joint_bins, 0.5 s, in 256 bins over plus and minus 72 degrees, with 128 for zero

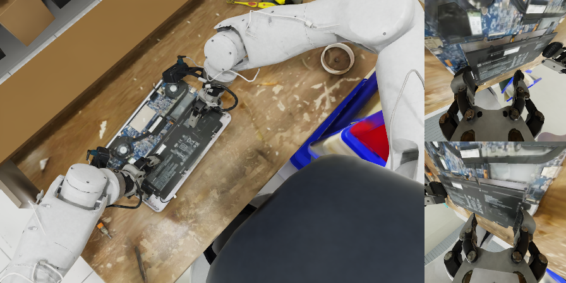R joints 16 -53 -47 -81 55 1 43, 421 -154 62, -7 49 -87, 12 -86 -49, 83. L joints -9 -66 40 -81 -79 17 -32, 397 43 63, -11 -51 -85, 24 -85 47, 83. Camera 206 14 1002, 15 -15 -98, -70 -71 0

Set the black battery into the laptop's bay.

125 127 128 131 127 125 127 169 130 127 128 129 128 127 132 169
